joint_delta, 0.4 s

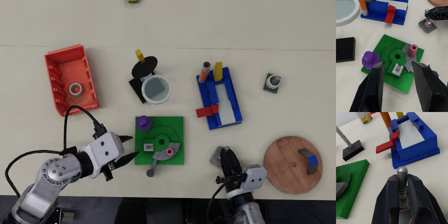R joints 32 4 6 -31 16 13 17, 225 -107 43, 93 26 -25, 14 -90 -41, 11. L joints 2 70 14 -42 -56 45 -38, 225 113 141, 37 -74 -56, -89 -45 1, 31. Camera 146 33 851, 21 0 -98, 2 -100 0

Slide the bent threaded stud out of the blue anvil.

R508500500515498485503489 L500500500500500500500501
